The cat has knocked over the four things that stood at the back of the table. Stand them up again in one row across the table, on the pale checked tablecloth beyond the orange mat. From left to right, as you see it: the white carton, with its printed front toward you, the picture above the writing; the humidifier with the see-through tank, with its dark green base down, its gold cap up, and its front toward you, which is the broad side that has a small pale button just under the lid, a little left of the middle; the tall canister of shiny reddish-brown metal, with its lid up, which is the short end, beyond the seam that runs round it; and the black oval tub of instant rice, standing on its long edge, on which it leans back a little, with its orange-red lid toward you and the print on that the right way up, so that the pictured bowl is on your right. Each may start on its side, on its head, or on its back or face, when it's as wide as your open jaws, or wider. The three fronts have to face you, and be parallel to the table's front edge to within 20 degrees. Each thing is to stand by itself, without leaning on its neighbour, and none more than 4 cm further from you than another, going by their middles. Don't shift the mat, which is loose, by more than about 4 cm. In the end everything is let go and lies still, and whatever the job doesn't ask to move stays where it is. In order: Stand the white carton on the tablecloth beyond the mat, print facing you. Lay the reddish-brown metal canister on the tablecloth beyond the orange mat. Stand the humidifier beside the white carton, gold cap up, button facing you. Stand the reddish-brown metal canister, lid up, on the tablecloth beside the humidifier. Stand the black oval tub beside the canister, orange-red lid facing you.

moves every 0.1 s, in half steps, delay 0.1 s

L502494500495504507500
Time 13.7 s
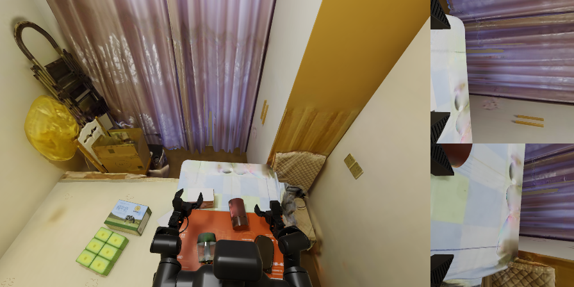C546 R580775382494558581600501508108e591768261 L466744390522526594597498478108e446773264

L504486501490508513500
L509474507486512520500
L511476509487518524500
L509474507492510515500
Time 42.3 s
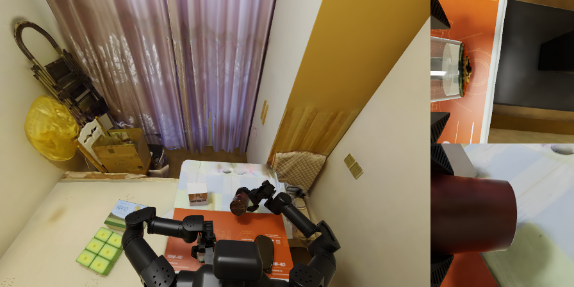C546 R539781387442580516554552434108e623730306 L489790308499599483400498492109e407716321

R502500516481526525490
R502500516481524523490
R504500518481524523490
R504500520481524523490e470546486
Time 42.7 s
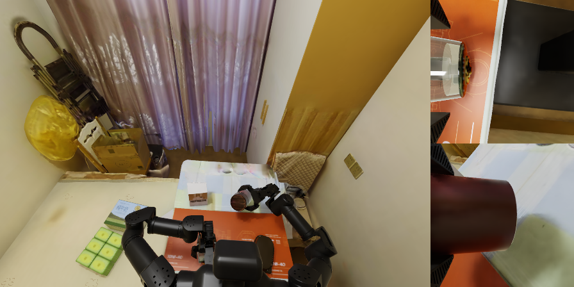C546 R540780390432572516532549419108e620736303 L489790308499599483400498492109e407716321

R504500520481524523490e464554482
R498500516481526527490
R502500516481526525490
R504502518481524523490e468538486
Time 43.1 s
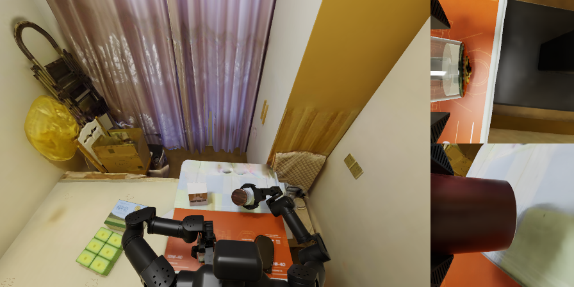C546 R540780394424562520509541409108e614744301 L489790308499599483400498492109e407716321

R502502518483524522490e456544485
R498502516481526525490
R502504516481524523490
R502504516483524522490
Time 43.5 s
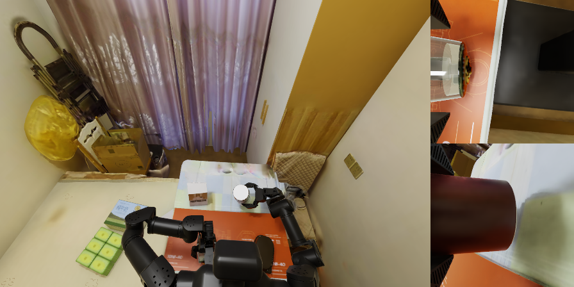C546 R541780398419553527486528405108e608750298 L489790308499599483400498492109e407716321

R502506516483524522490e448538486
R502508514481522525490e436542486
R496506515481524529490
R501512512484522520490
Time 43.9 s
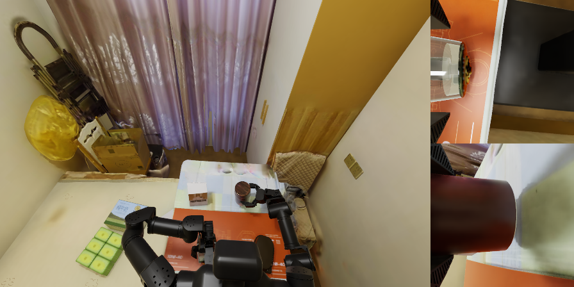C546 R542781402417543535467511406108e600756296 L489790308499599483400498492109e407716321

R499514506486518518490
R496518500493508511490e451520492
R496522499e451516498
R494516499
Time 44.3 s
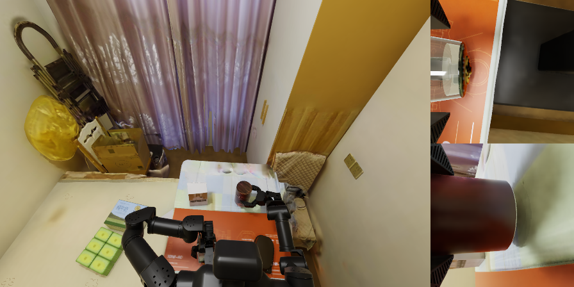C546 R543785404417539540457501410108e593759294 L489790308499599483400498492109e407716321

R498514498
R498516498
R496514497
R496512497e486504500
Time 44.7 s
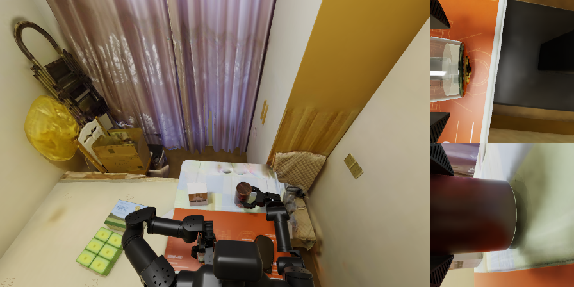C546 R543788404417538541456501410108e591760294 L489790308499599483400498492109e407716321

R496514499e484504500
R494508499500500500514
R496502499
R496500497
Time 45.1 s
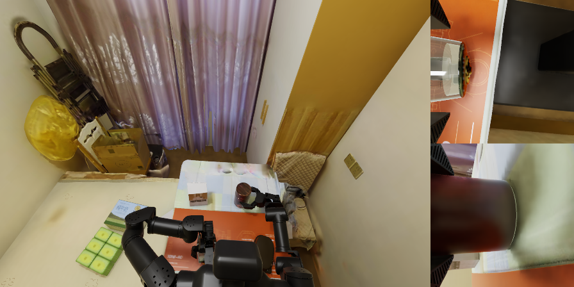C546 R543790404417538541456501410108e589761294 L489790308499599483400498492109e407716321

R496500497
R496500497
R496500499
R496500499
R496500499
R496500499
R496500499
R496500499
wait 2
